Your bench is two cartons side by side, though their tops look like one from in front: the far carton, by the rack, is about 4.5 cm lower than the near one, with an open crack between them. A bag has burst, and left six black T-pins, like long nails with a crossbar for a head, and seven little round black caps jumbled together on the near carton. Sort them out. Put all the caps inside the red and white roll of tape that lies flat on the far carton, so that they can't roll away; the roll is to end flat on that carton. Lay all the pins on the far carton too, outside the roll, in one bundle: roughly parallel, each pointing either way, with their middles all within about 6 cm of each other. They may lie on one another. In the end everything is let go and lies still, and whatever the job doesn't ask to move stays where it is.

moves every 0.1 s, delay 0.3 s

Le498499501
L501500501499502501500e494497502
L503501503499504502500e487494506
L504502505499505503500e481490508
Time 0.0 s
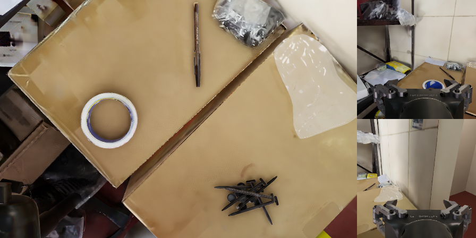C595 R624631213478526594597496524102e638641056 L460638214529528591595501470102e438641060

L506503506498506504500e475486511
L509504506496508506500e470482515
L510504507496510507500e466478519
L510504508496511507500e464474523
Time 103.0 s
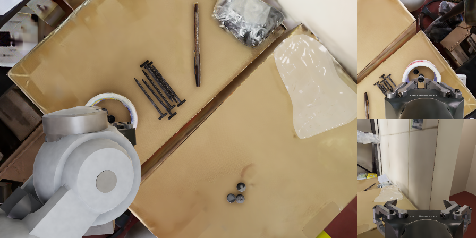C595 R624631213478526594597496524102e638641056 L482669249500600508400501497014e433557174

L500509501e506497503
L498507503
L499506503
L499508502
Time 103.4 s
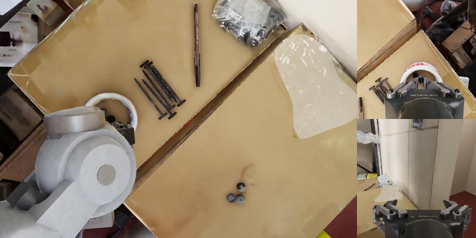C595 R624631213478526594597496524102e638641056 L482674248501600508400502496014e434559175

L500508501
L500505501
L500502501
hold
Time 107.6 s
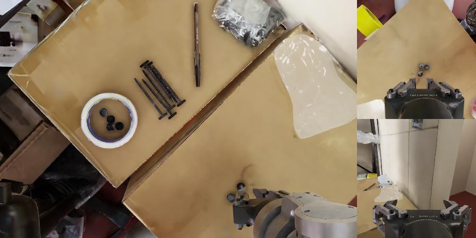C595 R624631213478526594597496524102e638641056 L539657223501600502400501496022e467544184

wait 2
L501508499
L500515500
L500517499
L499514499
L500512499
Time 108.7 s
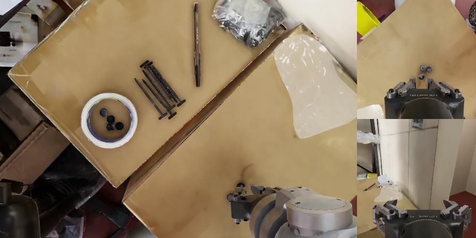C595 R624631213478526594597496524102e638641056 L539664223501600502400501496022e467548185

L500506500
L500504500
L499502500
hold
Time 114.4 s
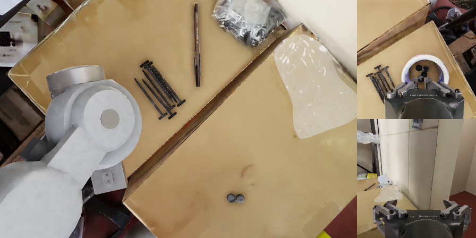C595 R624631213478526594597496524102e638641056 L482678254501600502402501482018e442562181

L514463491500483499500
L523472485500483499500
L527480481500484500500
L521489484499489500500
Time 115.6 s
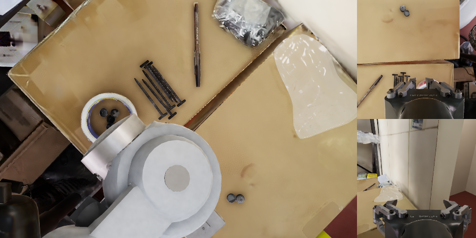C595 R624631213478526594597496524102e638641056 L500656238501600501425502433022e447546177

L524498483500490499500e513488499
L520501484500489501500
L524504480499485500500
L523503481499490500500
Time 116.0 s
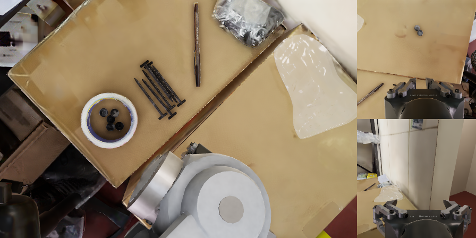C595 R624631213478526594597496524102e638641056 L511654230502600501439502421022e451542177

L521503482500490500500
L523503483500488499500
L523503481499489499500e518489500
L513502489499494500500e519484497
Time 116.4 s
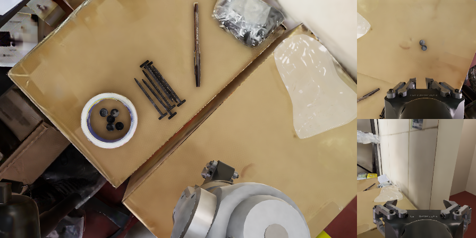C595 R624631213478526594597496524102e638641056 L519655224502600501454502411022e456540178

L506501493500496501500
L508502493500494500500
L510502491499494500500e515489497
L510501491499496500500e519484495
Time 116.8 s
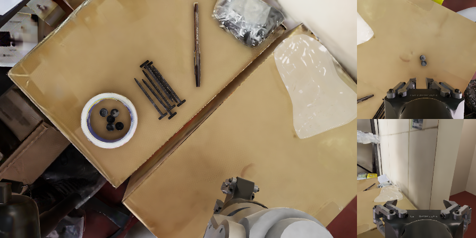C595 R624631213478526594597496524102e638641056 L526656218503600501466502406022e461537178

L504500496501496501500
L504501495500496501500
L505501493499497500500e515488495
L507501494500497500500e519484493
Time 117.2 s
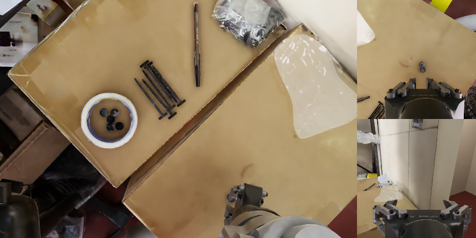C595 R624631213478526594597496524102e638641056 L530656215503600501473502404022e466534177

L502500498501497501500
L501501497
L499500498e504496498
L499500498e504496498
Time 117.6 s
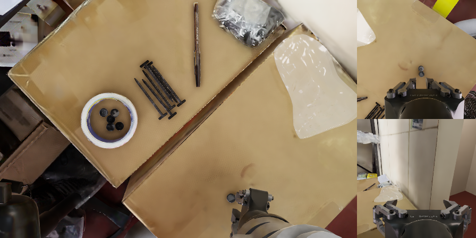C595 R624631213478526594597496524102e638641056 L533657213503600501478502402022e471530176

hold
hold
hold
hold
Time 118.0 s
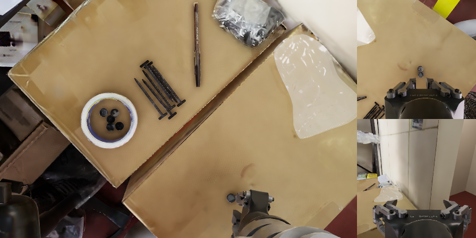C595 R624631213478526594597496524102e638641056 L533657212503600501479502402022e472529175

hold
hold
hold
L501509500
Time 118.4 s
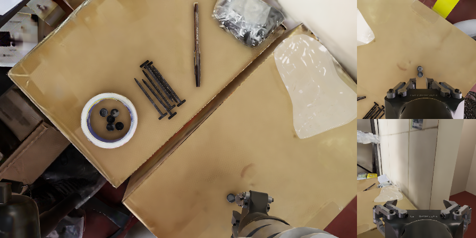C595 R624631213478526594597496524102e638641056 L533657212502600501479501402022e472529175

L501516500500500501500
L500518498e517501503
L500514499500500502500e519497500
L499509503
L500508502
L500508501
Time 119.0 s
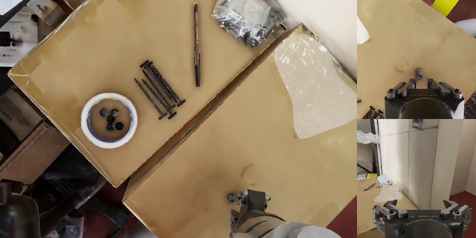C595 R624631213478526594597496524102e638641056 L533663211501600501479501402022e476531176

L500508500e510500501
L500508500500500501500e512499500
L499506502
L501503502
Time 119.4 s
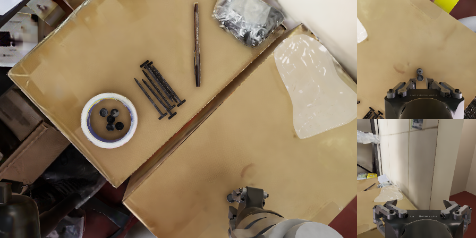C595 R624631213478526594597496524102e638641056 L533666211500600501479501402022e478531177

hold
hold
hold
L500500501500500500478
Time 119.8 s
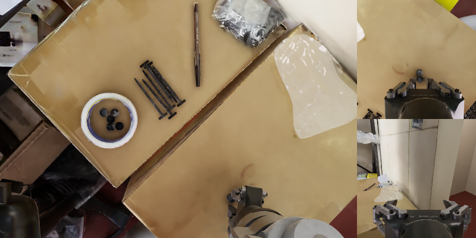C595 R624631213478526594597496524102e638641056 L533667212499600501478501402022e481531177

L500501500500500500478
L500501500500500500486
L500500500500500501487
L500500500500500501487
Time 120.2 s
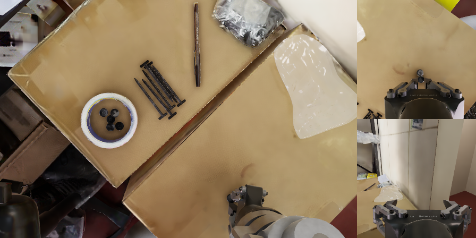C595 R624631213478526594597496524102e638641056 L533667212499600501479501402014e481531177

hold
L499489500
L499478500
L488467510
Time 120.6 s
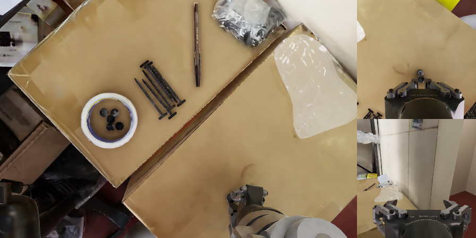C595 R624631213478526594597496524102e638641056 L533668212499600501479501402014e482531177

L477465517
L470474523501498499490
L470485523
L470491520
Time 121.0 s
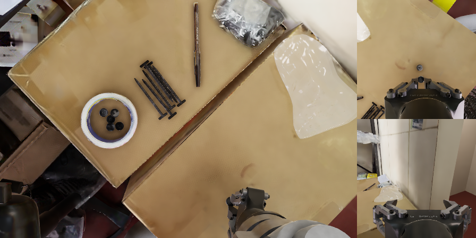C595 R624631213478526594597496524102e638641056 L530659213498600501478500402014e479527174

L471496521
L470502522
L469506521
L482504513
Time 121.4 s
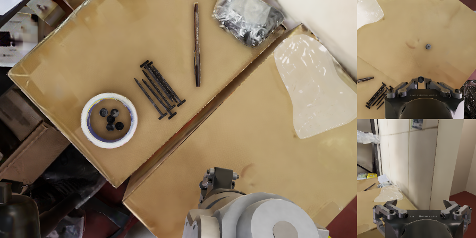C595 R624631213478526594597496524102e638641056 L518653222499600501479501402014e472525171

L482504513500498500490
L477506517
L468509521
L482505513e486511505
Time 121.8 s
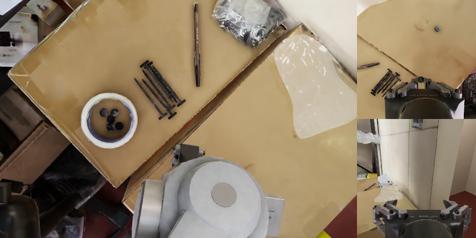C595 R624631213478526594597496524102e638641056 L508655229500600501480501402014e467527172

L482504513e485512505
L479506516
L471508521
L482505513
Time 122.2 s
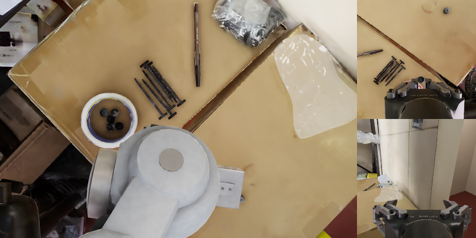C595 R624631213478526594597496524102e638641056 L499658235499600501481501402014e464531174

L484510512500498501490
L481516514
L477520515e490520509
L485512511e490514505
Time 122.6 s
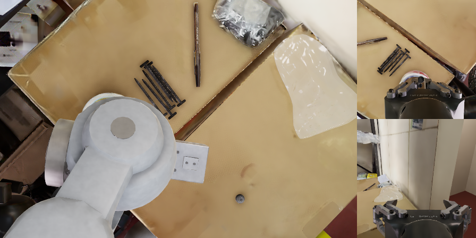C595 R624631213478526594597496524102e638641056 L490661241499600501481501402014e460535176

L496512505
L502514503
L500517501
L500513501
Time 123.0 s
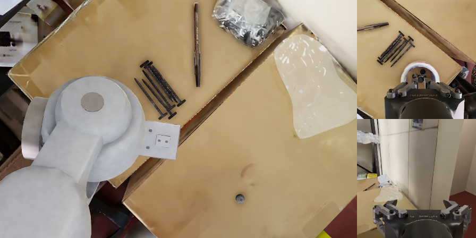C595 R624631213478526594597496524102e638641056 L483668245498600501482501402014e458541179

L500509502
L500507502
L501507502
L501506502
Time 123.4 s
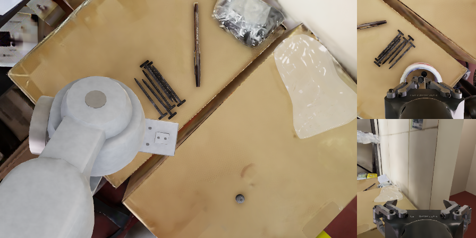C595 R624631213478526594597496524102e638641056 L483674245499600501482501402014e458544181

L501507501
L501506501
L501503501
hold
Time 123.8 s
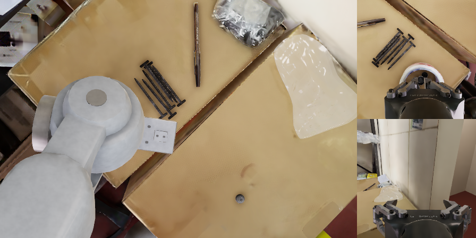C595 R624631213478526594597496524102e638641056 L483677245499600501482501402014e458546182

L501499502
hold
hold
hold
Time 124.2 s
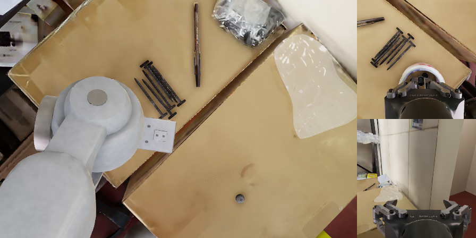C595 R624631213478526594597496524102e638641056 L483678246499600501482501402014e458547182

hold
L501499500500500500514
L500499500500500499509
L500483500500500499506
L500468500
L512457494501502500500
L524458485500503500500
L531470478499504500500
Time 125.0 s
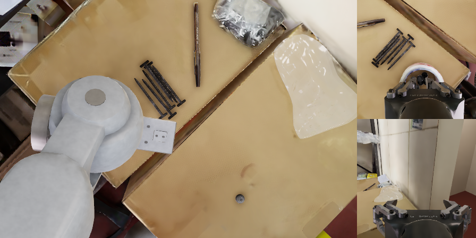C595 R624631213478526594597496524102e638641056 L483674246499600501482501402022e458545181

L531482479500503500500
L529489477499503500500
L520493485
L520493486e500496497
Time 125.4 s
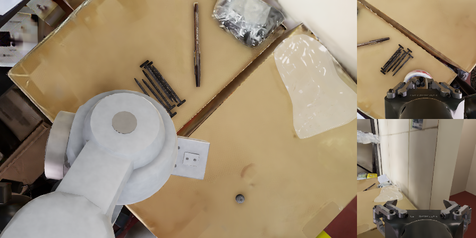C595 R624631213478526594597496524102e638641056 L492660241499600502479502402022e459535176

L524493482500502500500e502495497
L532491477500503499500
L520495485
L520499485499502500500
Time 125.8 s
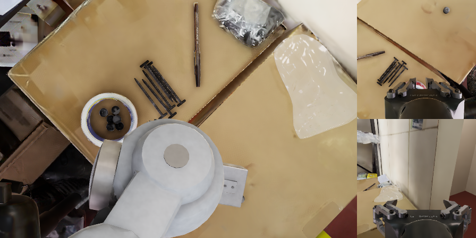C595 R624631213478526594597496524102e638641056 L501656235499600502476501403022e462532175

L525501482499502501500
L533500478500504500500
L521500485
L519501485
